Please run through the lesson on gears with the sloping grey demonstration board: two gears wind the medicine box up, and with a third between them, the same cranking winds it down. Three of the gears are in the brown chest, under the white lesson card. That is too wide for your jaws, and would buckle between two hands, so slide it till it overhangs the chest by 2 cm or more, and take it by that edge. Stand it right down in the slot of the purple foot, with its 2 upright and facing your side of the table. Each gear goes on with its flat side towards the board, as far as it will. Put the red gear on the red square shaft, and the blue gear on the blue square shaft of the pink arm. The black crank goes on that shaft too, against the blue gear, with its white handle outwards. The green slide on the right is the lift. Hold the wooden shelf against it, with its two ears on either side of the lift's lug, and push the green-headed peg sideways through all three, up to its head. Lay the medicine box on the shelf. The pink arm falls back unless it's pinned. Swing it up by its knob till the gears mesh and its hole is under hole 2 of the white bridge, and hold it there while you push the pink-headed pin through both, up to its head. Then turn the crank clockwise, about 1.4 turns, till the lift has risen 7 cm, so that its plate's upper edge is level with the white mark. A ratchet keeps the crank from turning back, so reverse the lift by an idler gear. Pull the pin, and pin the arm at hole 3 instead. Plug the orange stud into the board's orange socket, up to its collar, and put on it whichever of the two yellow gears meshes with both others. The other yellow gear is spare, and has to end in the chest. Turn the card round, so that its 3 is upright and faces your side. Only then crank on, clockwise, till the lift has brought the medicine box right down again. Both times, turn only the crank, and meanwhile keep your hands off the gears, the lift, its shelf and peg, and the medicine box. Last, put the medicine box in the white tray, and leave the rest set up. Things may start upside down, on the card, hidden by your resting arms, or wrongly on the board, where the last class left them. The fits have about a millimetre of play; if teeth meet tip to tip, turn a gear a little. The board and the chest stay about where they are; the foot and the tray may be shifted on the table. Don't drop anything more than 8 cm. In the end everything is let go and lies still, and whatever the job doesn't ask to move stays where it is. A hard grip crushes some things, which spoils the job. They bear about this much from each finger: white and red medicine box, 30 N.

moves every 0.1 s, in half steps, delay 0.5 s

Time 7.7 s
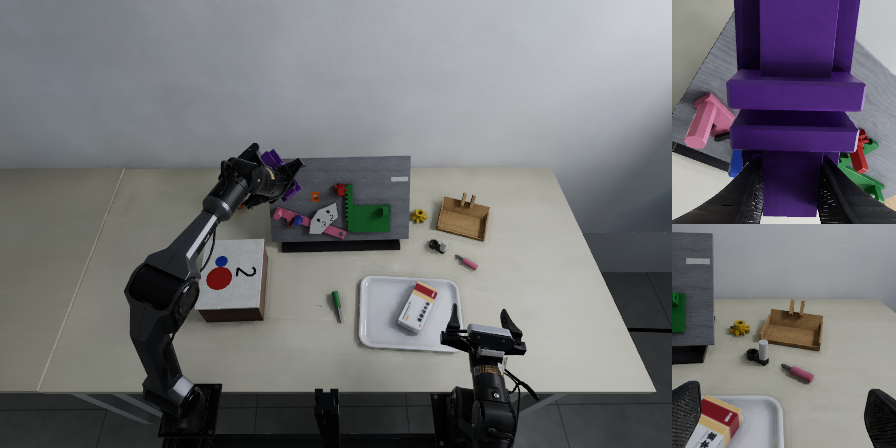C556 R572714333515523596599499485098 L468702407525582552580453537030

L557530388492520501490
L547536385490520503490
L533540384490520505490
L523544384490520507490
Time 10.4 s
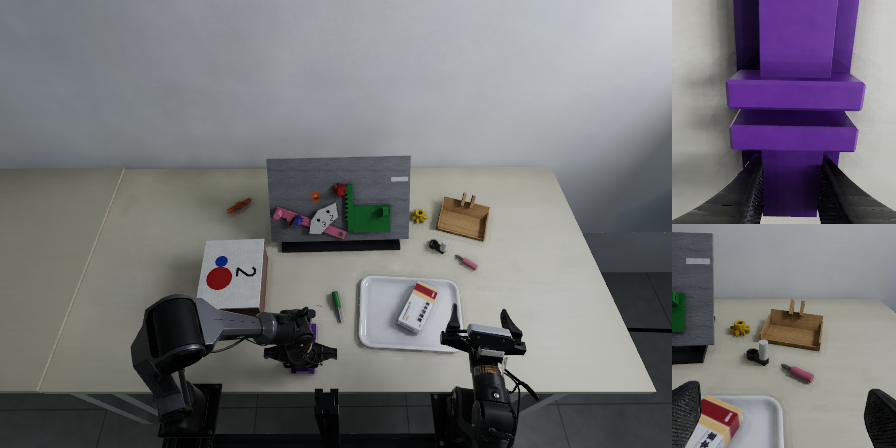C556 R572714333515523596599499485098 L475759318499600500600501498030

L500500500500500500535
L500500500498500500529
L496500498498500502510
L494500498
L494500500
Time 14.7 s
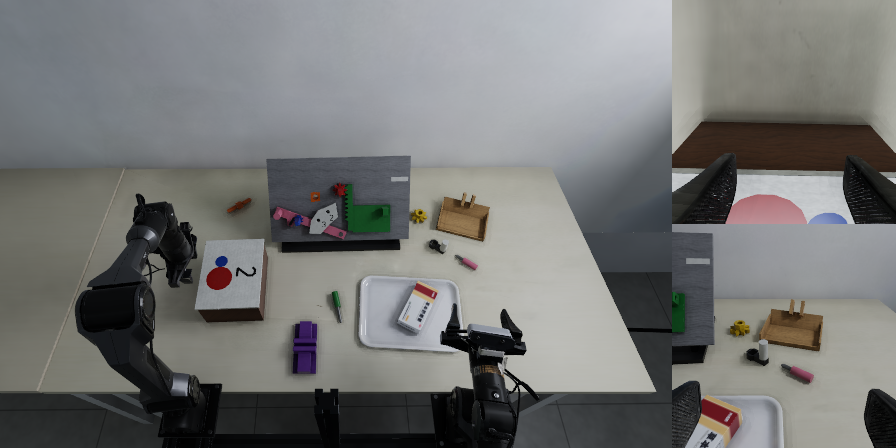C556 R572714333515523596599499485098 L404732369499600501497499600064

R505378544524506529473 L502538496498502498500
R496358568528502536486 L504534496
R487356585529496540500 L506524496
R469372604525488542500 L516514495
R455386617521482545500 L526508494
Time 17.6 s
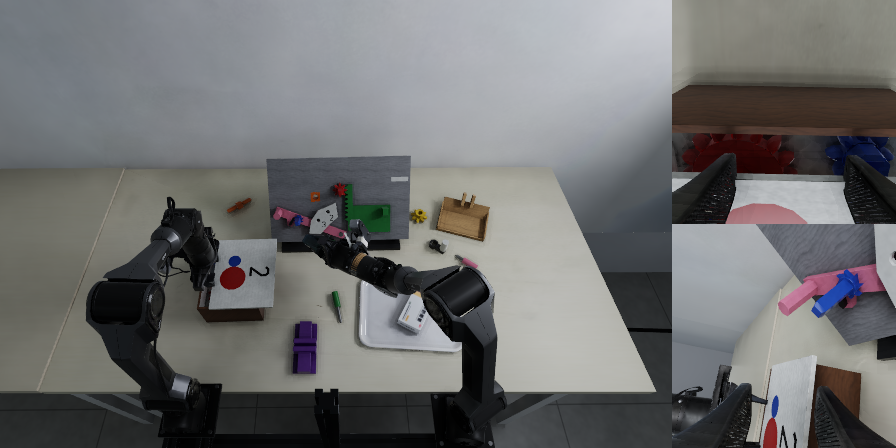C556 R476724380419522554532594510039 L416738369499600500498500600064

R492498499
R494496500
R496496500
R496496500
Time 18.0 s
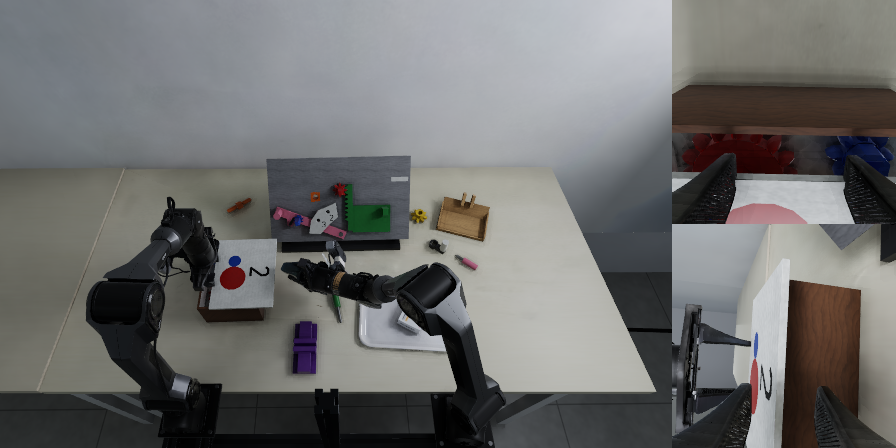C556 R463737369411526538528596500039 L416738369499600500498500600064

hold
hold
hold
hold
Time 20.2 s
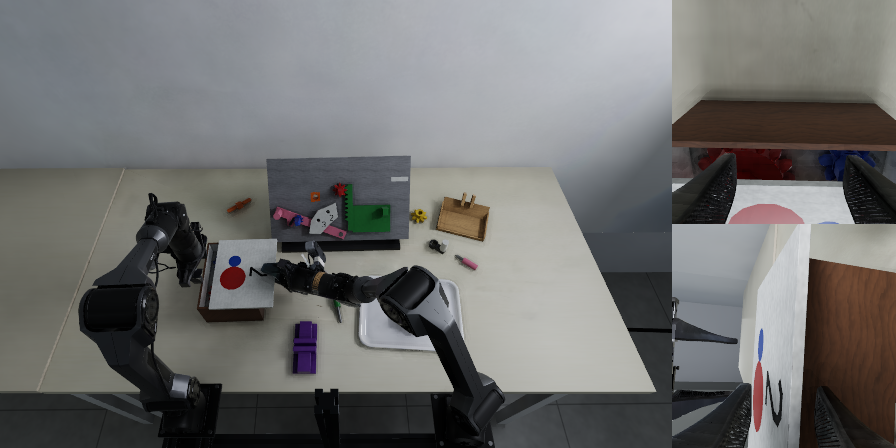C556 R451737370410523536526597502039 L410732369500600500498500600064

hold
hold
R500498500500500500461
R500498500500500500461
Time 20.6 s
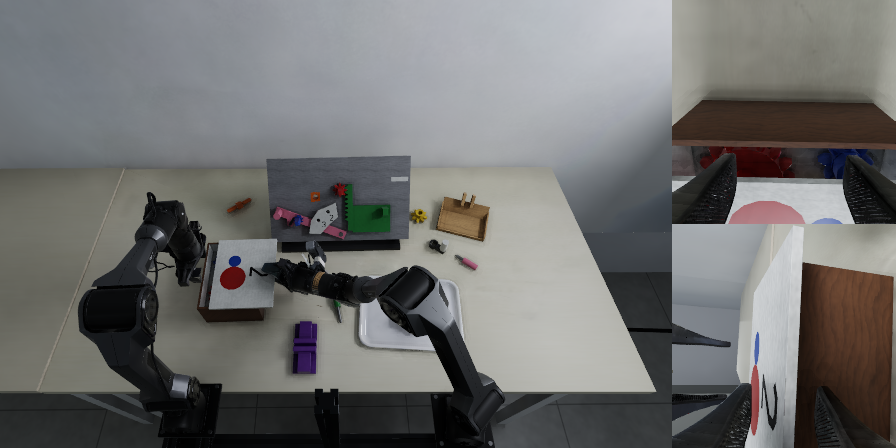C556 R451738370410524537527596501039 L409731369500600500498500600064

R500498500500500500476
R502506498500500498490
R504516496500498494492
R504516496500498494492
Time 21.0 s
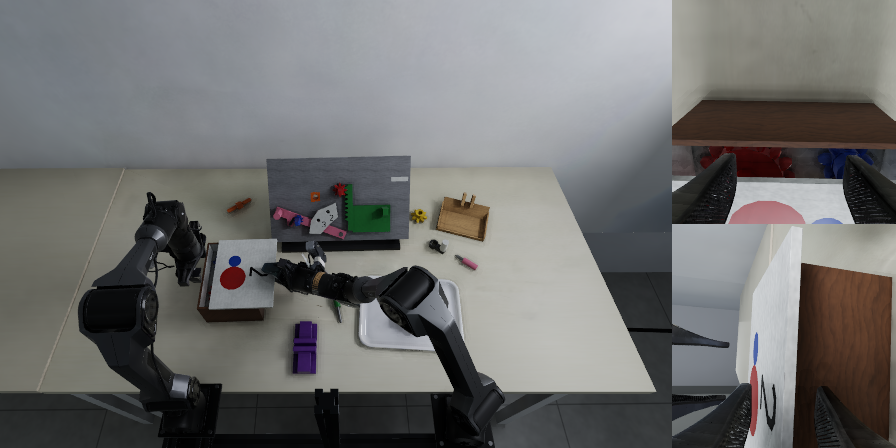C556 R451738370411525537527596501031 L409731369500600500498500600064

R504514498500500494492
R504502498
R504490498
R502464498
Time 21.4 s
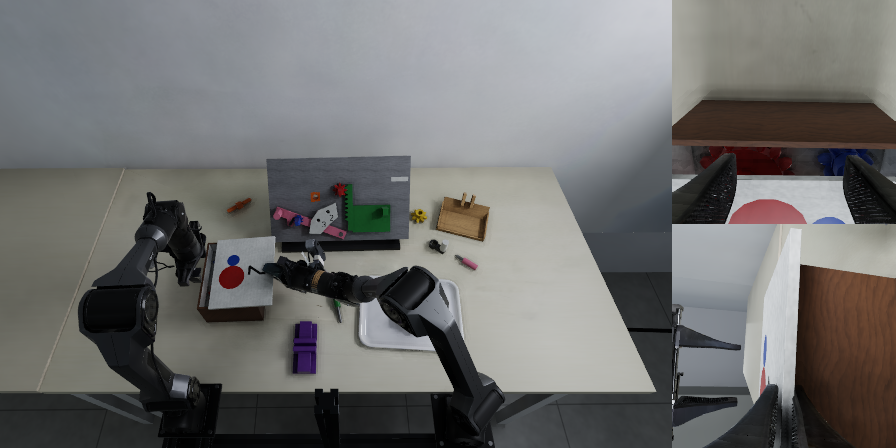C556 R451736371410522538524597501009 L409731369500600500498500600064

R500444496
R498434496
R498428496500498500494
R510432507506502498495
R523426521512508499495
R553406541526516492495
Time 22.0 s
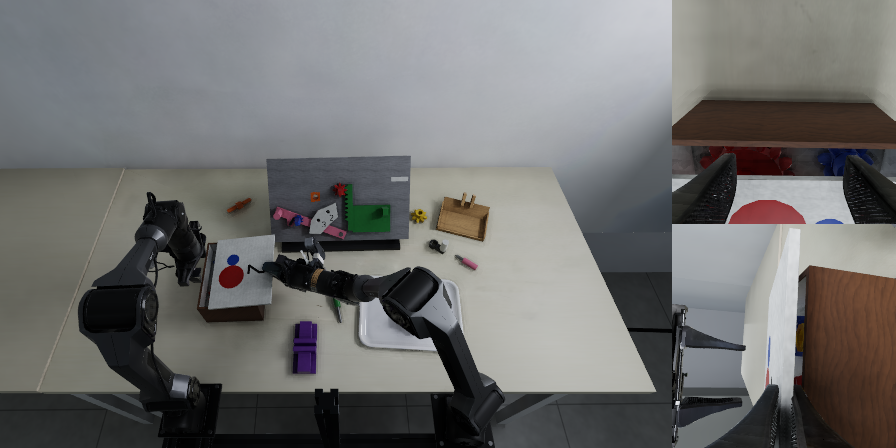C556 R451733371411523538526597501007 L409731369500600500498500600064

R578388555539522485495
R602378558548528475495 L513500487500500496500
R616376555552530467495 L526500474499502492500
R622388534551524453495 L550502443499504482500
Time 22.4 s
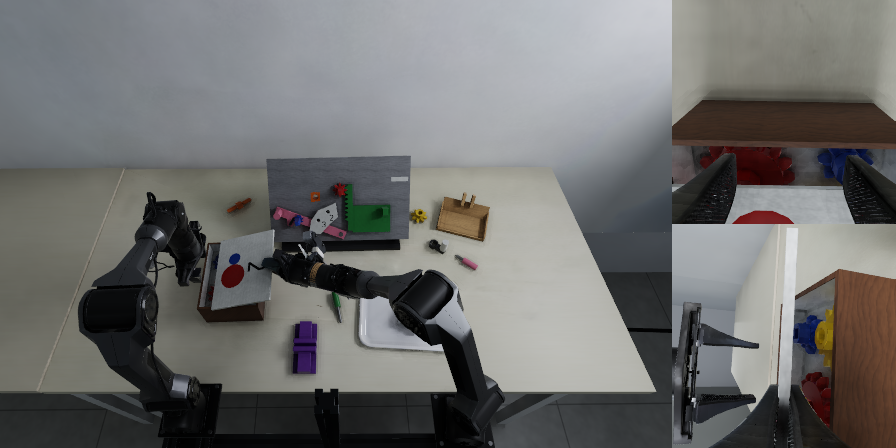C556 R452727370412529539532595502006 L409731369500600500498500600064

R627400518546518441495 L573506419496506474500
R614422489540504429495 L590506404496508470500
R600440469533494422495 L596506400498508468500
R573464451523478420495 L594504400498508468500
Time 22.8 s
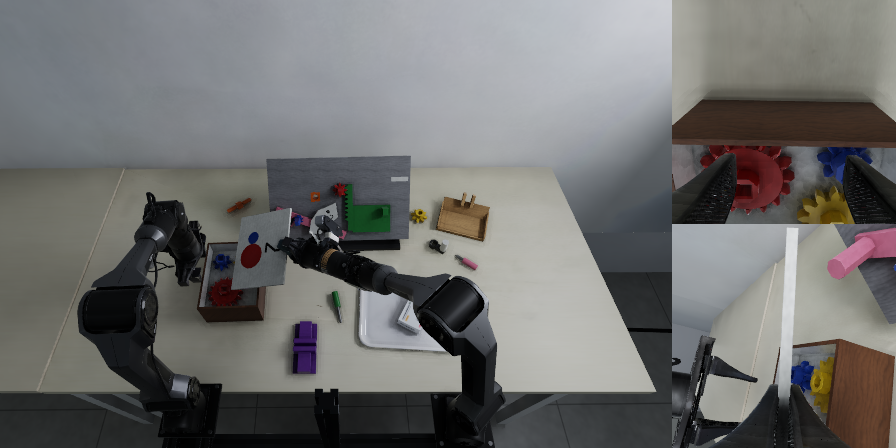C556 R465714378423533554548586517006 L410731368500600501498499600064

R550478439515466419495 L592504402498508468500
R511488421505450430495 L573504425498506474500
R486492411500440438495 L557504444499504480500
R462496402497428448495 L532504470501500488500
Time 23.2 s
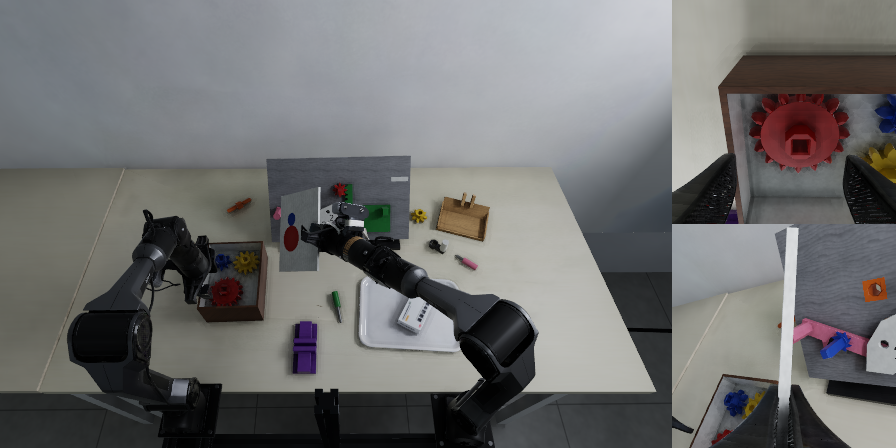C556 R485703380442546568578555530006 L421730355513599499501501600064

R447498395491424456495 L517504487502500494500
R435498390490418467495 L508506497
R429504386486416471495 L506506500
R424508383484414477495 L504506500
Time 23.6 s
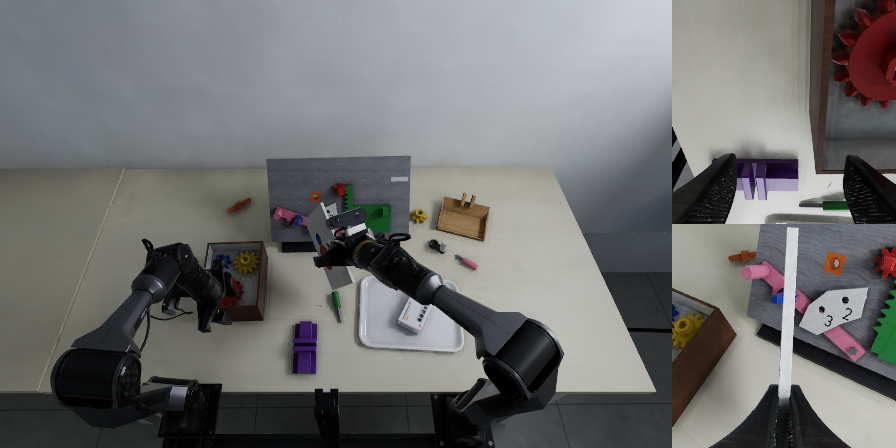C556 R494705369457569559586510550006 L434730340528596497505502600064

R422510381483414481495 L504506500
R432518402485430491495 L504506500
R441526426488446497495 L502504500
R458526463494472504495
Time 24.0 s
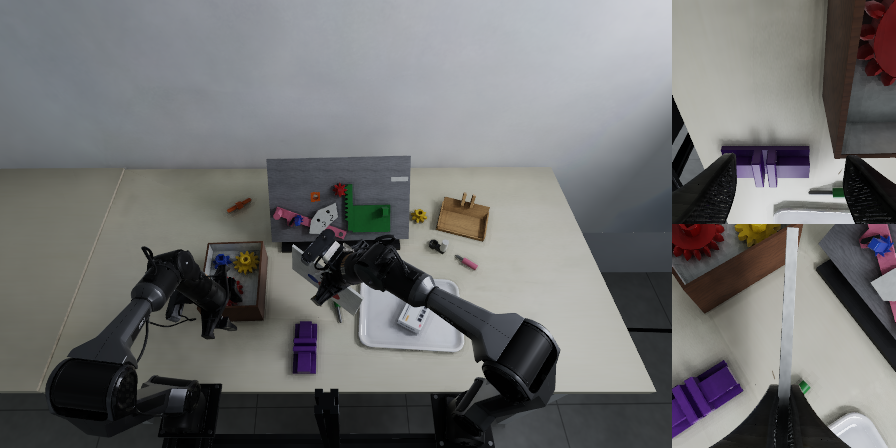C556 R488708350460585533555494583006 L437729337531595497506501600064

R469522490499490508495
R476510504503502510495
R479504509503506510495
R481496511503508510495
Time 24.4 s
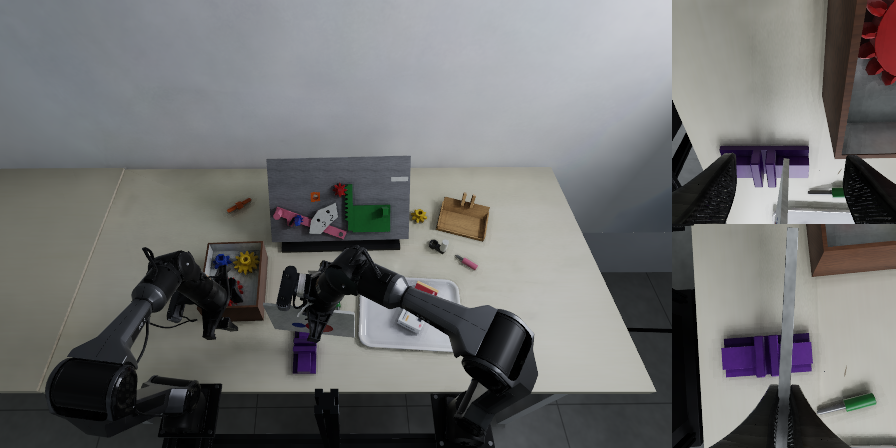C556 R479713330464593504509499600006 L437730337531595497506501600064

R481490511503508510495
R481492511503508510495
R481492511503508510495
R483492511503508510495
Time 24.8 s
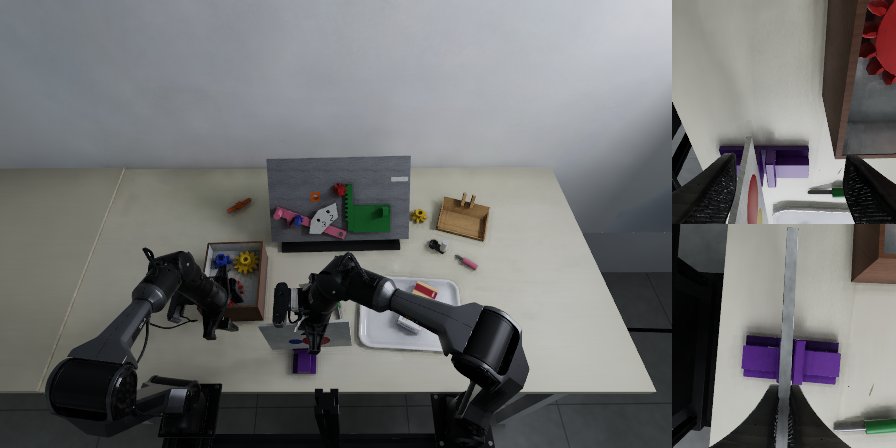C556 R477718326466594497498502600006 L437730337532595497506501600064

R484492507501506508495
R490494505500504506495
R494496502
R498496502
hold
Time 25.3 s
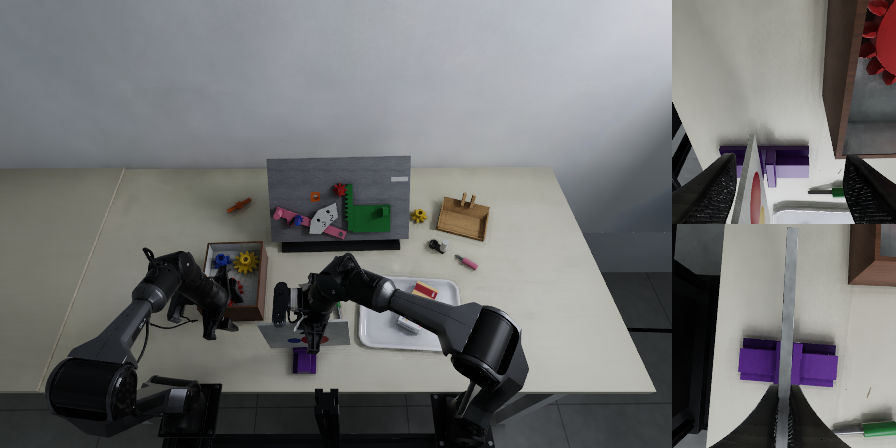C556 R476718327465594499498501600006 L437730337532595497506501600064

hold
hold
hold
R502498502500502502495
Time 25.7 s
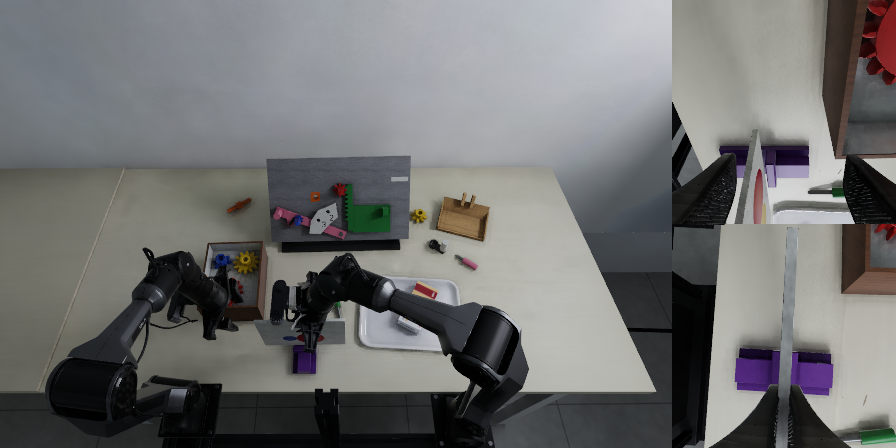C556 R474718327462592500500500600006 L437730337532595497506501600064

R502498504
R500500504
R500502504
R500506504
R502510504
R500510504
R500508504
R500506504
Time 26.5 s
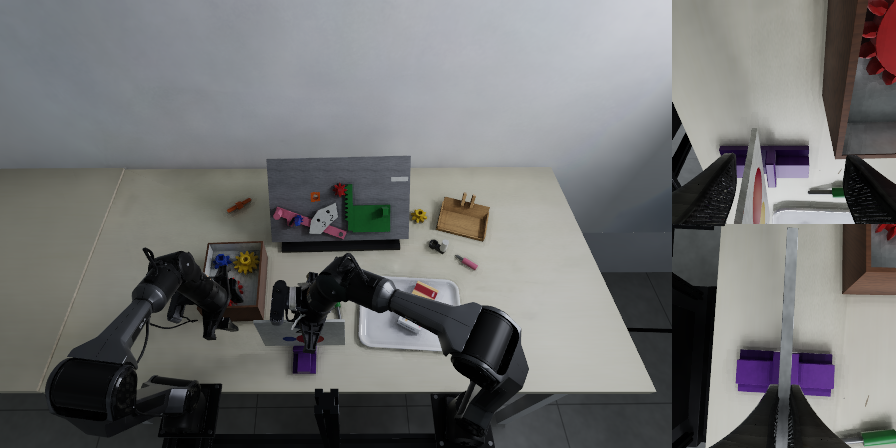C556 R474718327462592499501501600006 L437730337532595497506501600064

R502506504
R502504504
R502504504
R502502504
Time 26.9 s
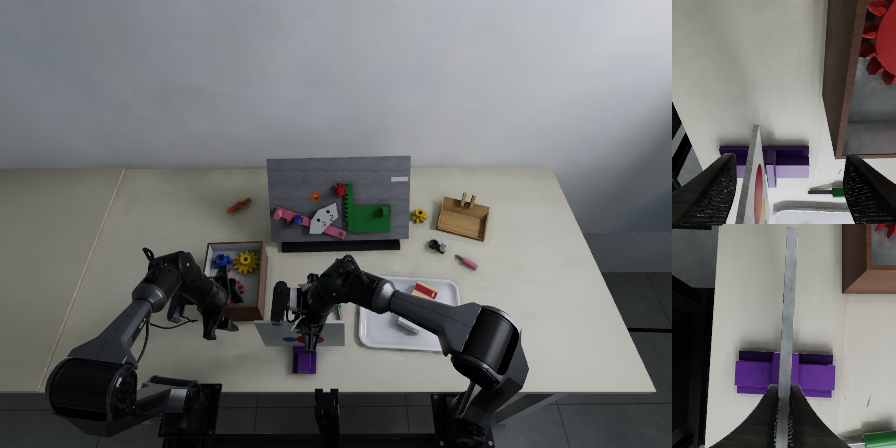C556 R474720327461592500501501600006 L437730337532595497506501600064

R502502504
hold
hold
R500506500
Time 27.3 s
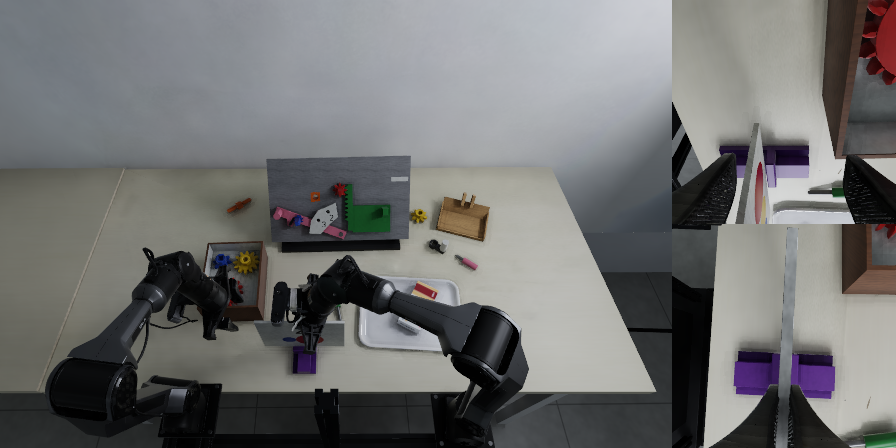C556 R474720327461592500501501600006 L437730337532595497506501600064

R500510500
R498516500
R498522498
R496524498
R496524498
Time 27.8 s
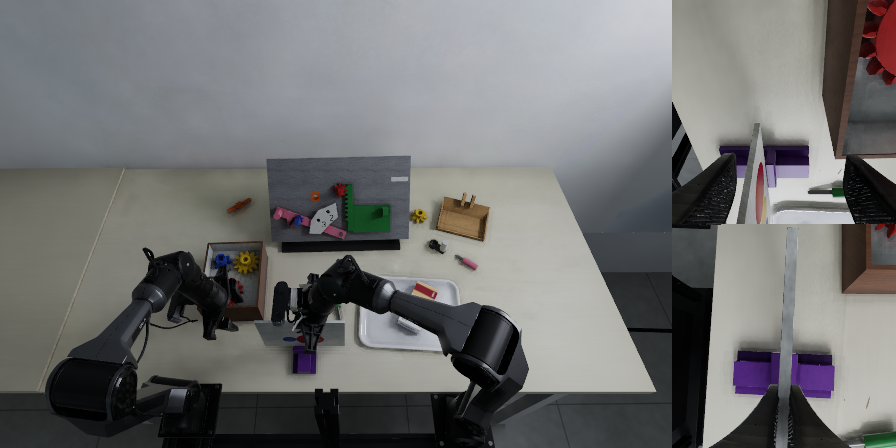C556 R474720328461592500501501600006 L437730337532595497506501600064

R496518498
R496512498
R498506498
R498504498
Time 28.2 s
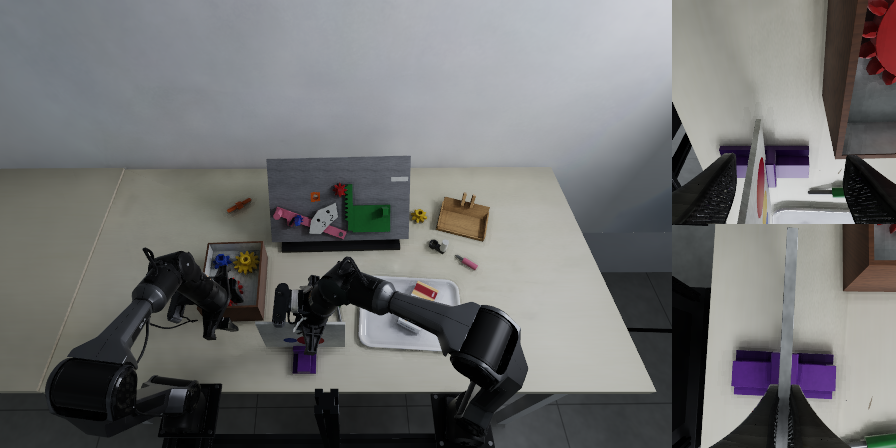C556 R475723328461592500502501600006 L437730337532595497506501600064

R498504498
R498502498
R498504498
R498502498
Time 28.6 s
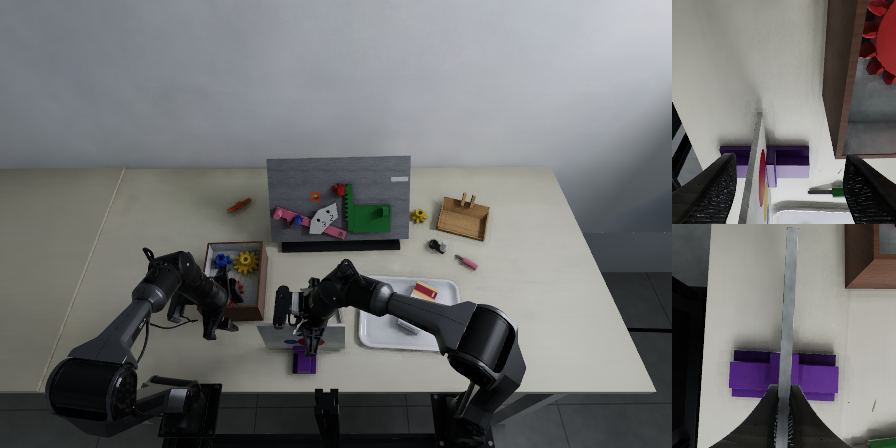C556 R474725328461592500502501600006 L437730337532595497506501600064

hold
hold
R498502500500500500539 L500500500500500500483
R500502500500500500539 L500500500500500500483
R500502500500500500529 L500500500500500500491
R502500498500500500509
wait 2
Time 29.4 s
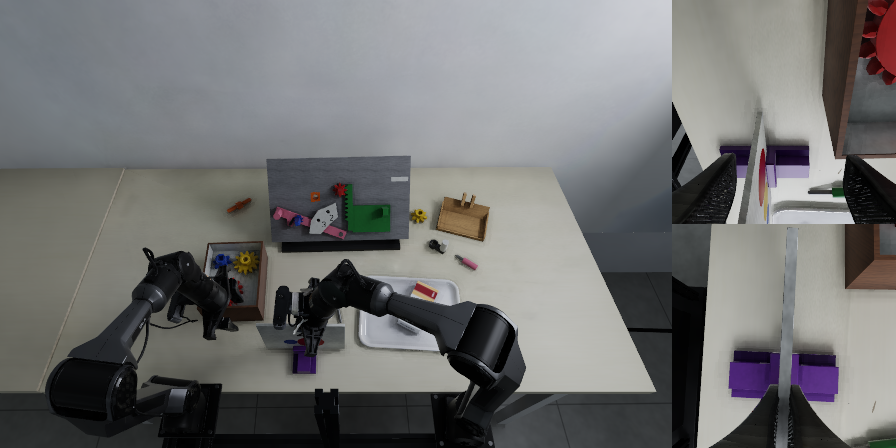C556 R474725328461592500502500600010 L437730337532595497506501600061

hold
R506486500 L493502512503512508500
R510476499 L486502525507524518500
R528454504498502500500 L469502552518550537500
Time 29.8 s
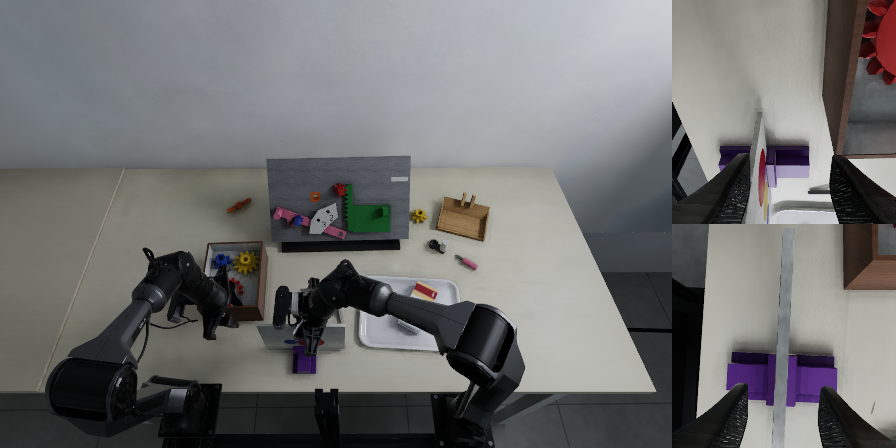C556 R474726328461592501502500600043 L437730337532595497506501600049

R541432509 L457498575527570552500
R564436534500510498500 L448498592532582560500
R584450555500516496500 L446496598534584562500
R601476574500520494500 L455496583527570552500
R612492585500522494500 L466494566523554541500
R620508588499524492500 L481492543516532523500
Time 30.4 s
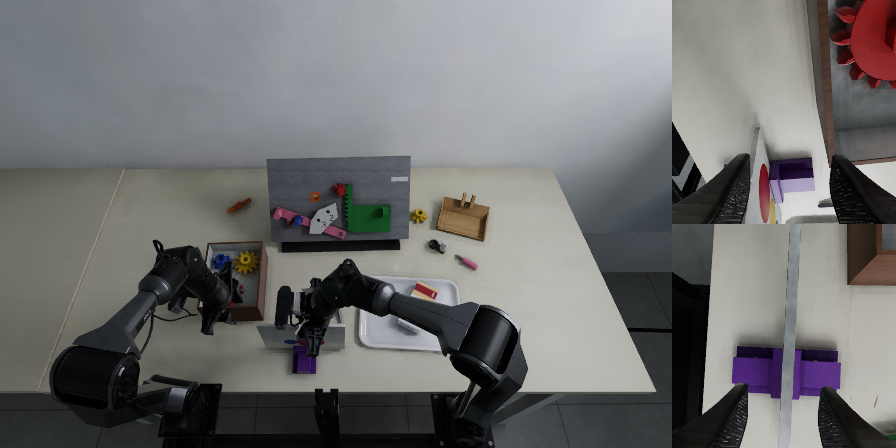C556 R476723327461592499502502600043 L435731341521598496522499598049

R624514588497526490500 L492492527511516511500
R624518588497526492500 L497490518506508506500
R624520590497526492500 L499492514504504504500
R626530590495526490500 L499492512504504504500
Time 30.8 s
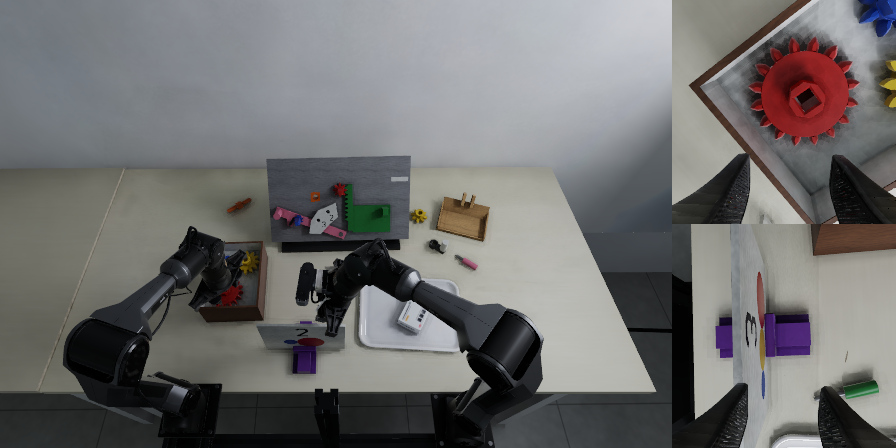C556 R489717337463593502512503599043 L428732354492599508561499579049

R624536588495526490500 L499492510504504502500
R622536592497526490500 L499492508
R622534596499526490500 L500494506
R621536598499526490500 L500496504
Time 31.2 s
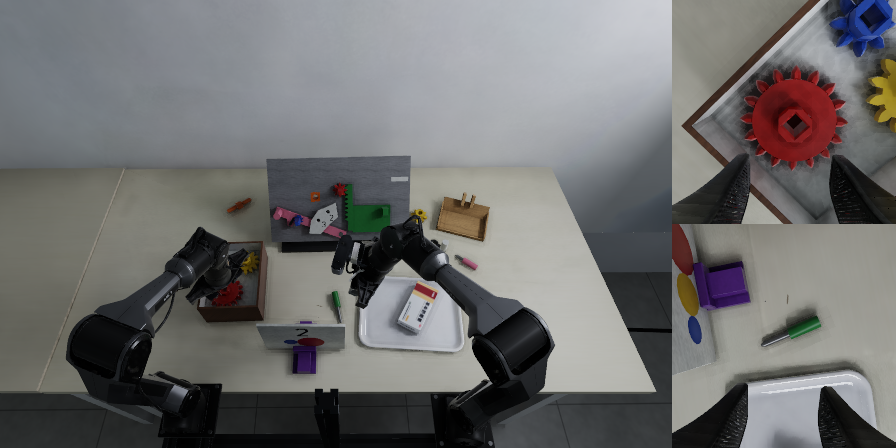C556 R511719355467594508529502596043 L426732357486598512568501573049

R623540598499526492500
R620544596499526492500
R620546594499526492500
R618548593499526490500
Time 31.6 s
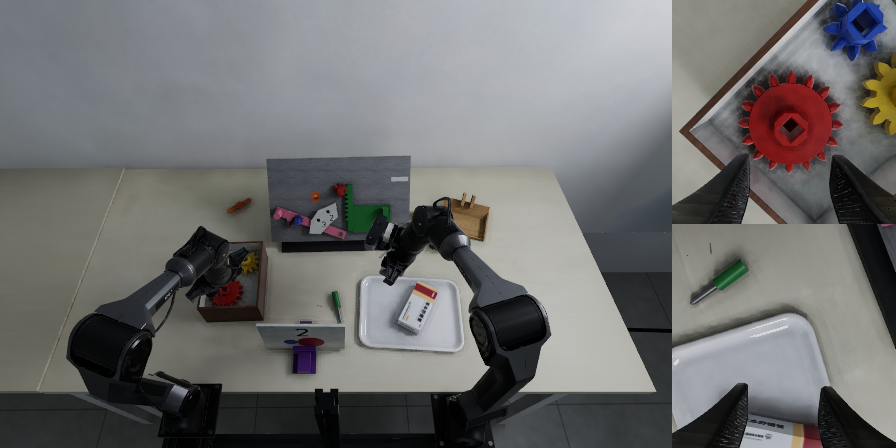C556 R528725367472595510543503590043 L426731358485598513569500572049

R618548589497524490500
R595540570497520492500
R575530551498516494500
R544516525498510496500
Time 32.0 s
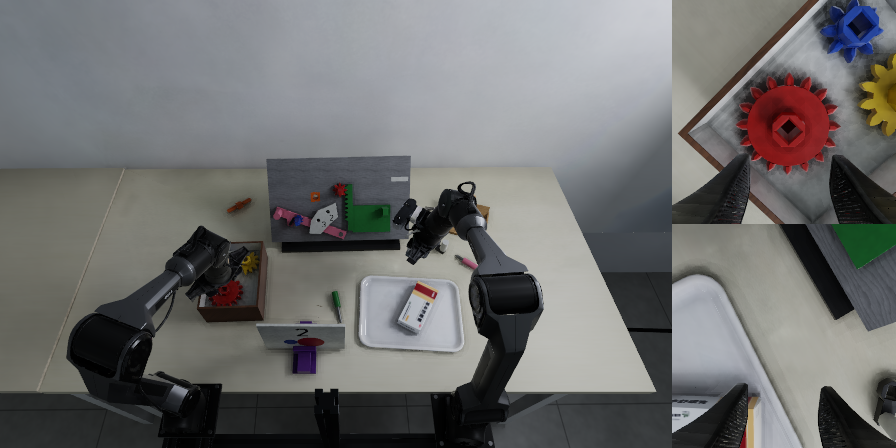C556 R549734385478597512558503581043 L426731358485598514570500572049

R523504511
R510498501
R508496499
R508496499
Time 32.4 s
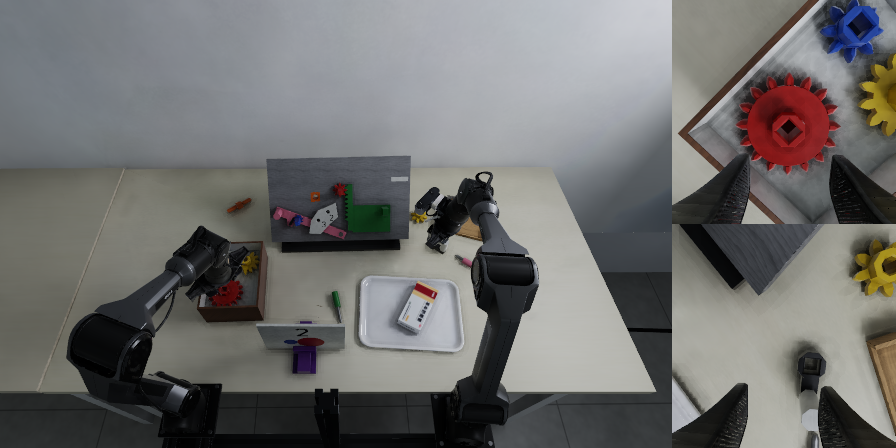C556 R564741397483597514566501575043 L426731358485598514570500572049

R508496499
R506496500
R506498500
R504500500
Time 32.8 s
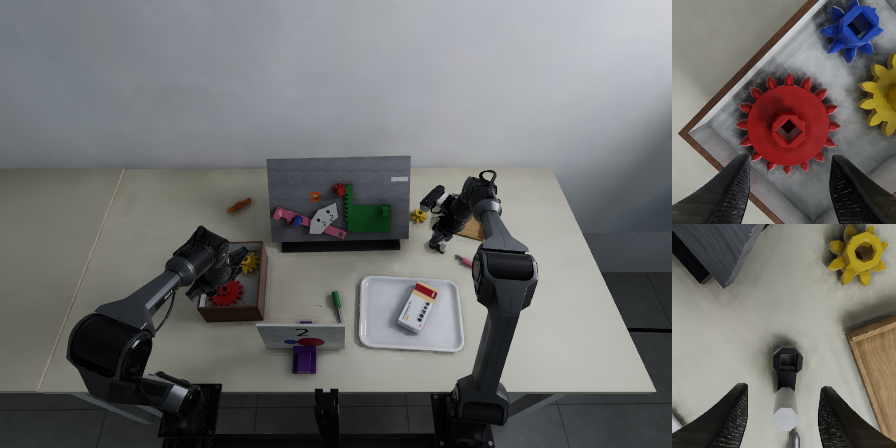C556 R567743399484598514568500573043 L426731358485598514570500572049

hold
hold
hold
hold
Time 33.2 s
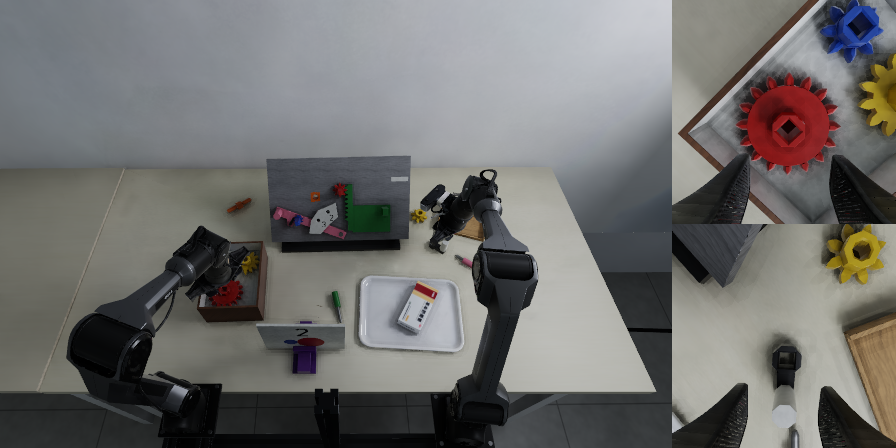C556 R567742399484598514568501573043 L426731358485598514570500572049

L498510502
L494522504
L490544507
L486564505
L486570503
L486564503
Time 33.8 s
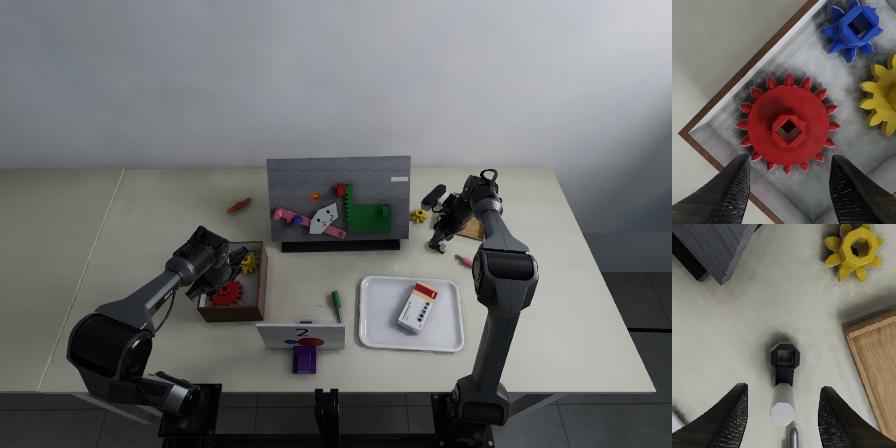C556 R568742399484598514569501573043 L426731358485598514570500572049

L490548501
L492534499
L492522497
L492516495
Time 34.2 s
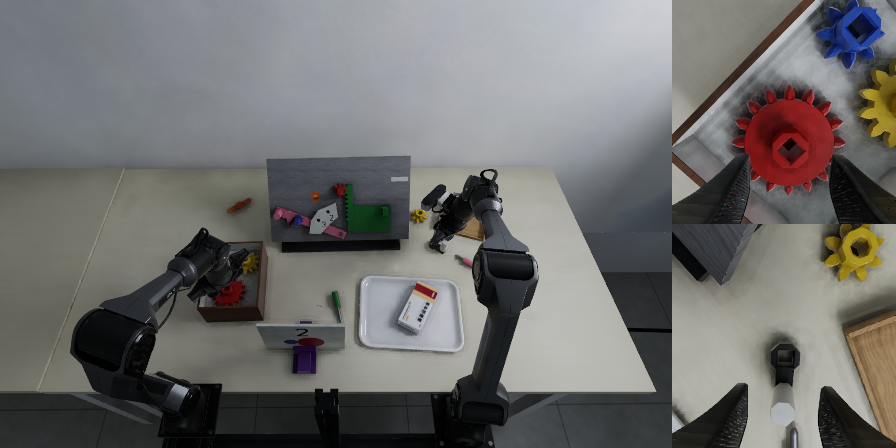C556 R568742399484598514569501573043 L425736360486598516570498571049

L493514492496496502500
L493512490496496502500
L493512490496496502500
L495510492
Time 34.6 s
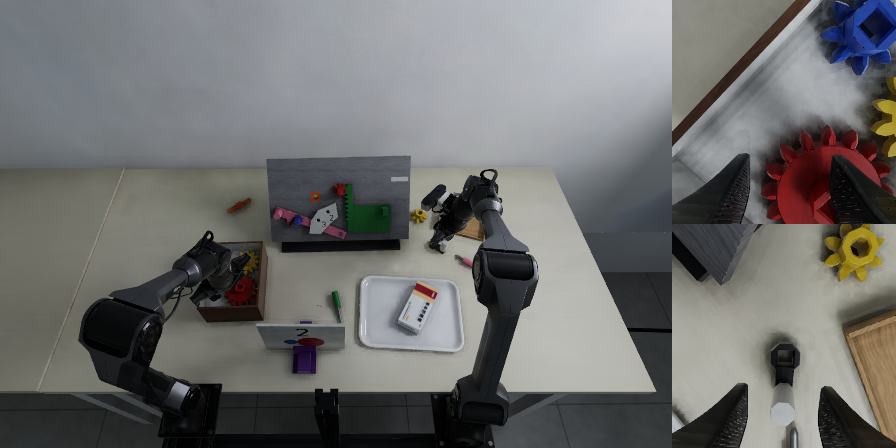C556 R568742399484598514569501573043 L425742361487598516571498570049

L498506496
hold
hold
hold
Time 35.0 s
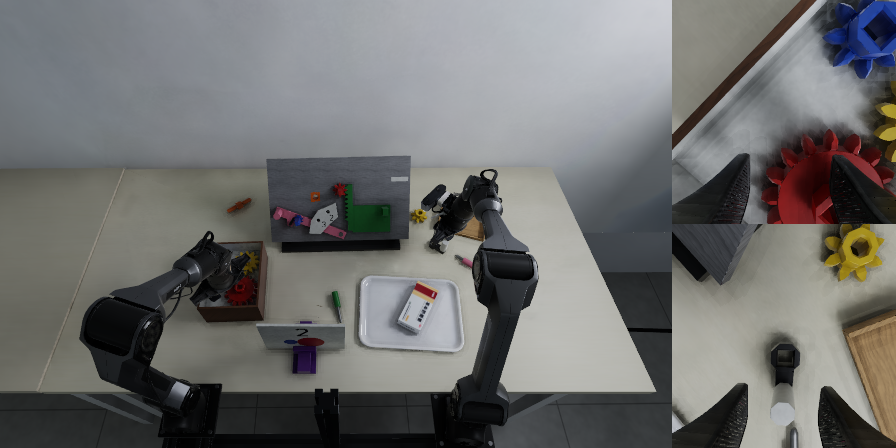C556 R568742399484598514569501573043 L424743361486598516570499571049

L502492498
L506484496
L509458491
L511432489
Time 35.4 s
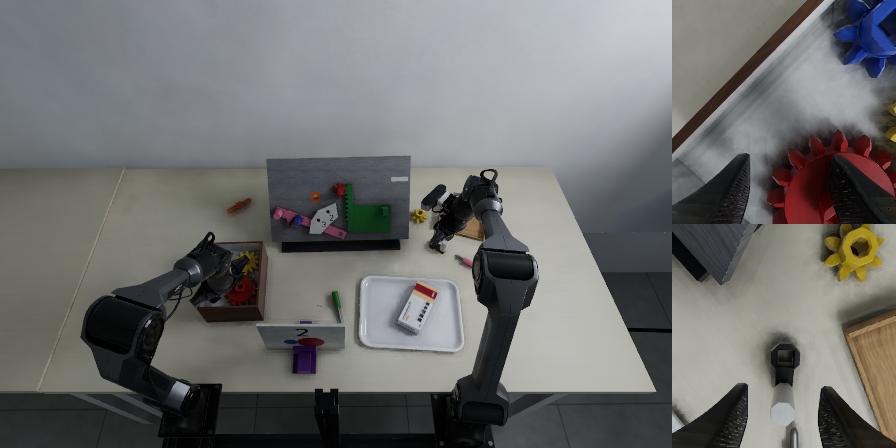C556 R568742399484598514569501573043 L424744360485598515570500572049

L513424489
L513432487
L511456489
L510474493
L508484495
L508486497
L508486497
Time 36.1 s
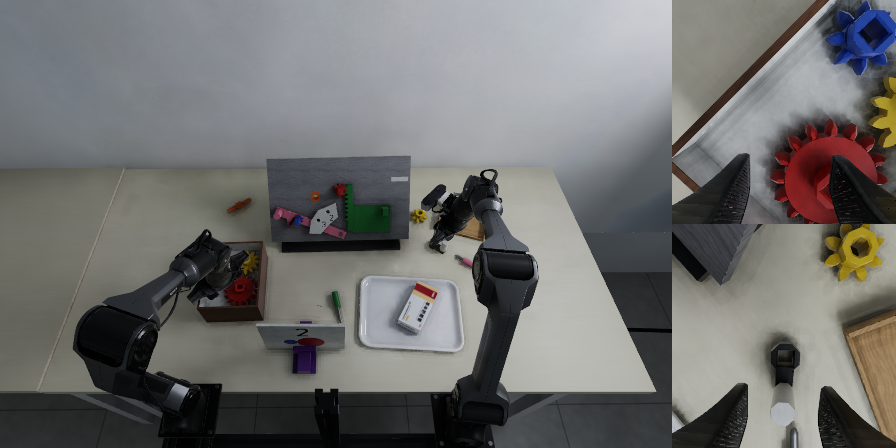C556 R568742399484598514569501573043 L424736360484598515569500572049

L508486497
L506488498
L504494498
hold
